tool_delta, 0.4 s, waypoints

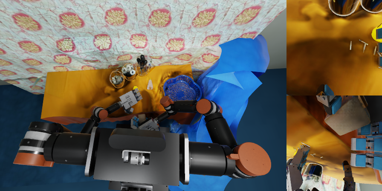R -2 1227 195, -28 55 79, 96 11 26, 41, tips -99 -59 140, -111 -128 142, -71 -124 130, -45 -140 127. L -116 1194 311, -44 89 11, 43 10 90, 118, tips -103 43 146, -142 182 139, -112 198 138, -80 209 137. Camera 1238, 0 95 31, 100 0 0

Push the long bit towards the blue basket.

R500500500500500500498t500500500i500500500m500499500r500500500 L502496502495499516501t500500500i499501500m500500500r500500500
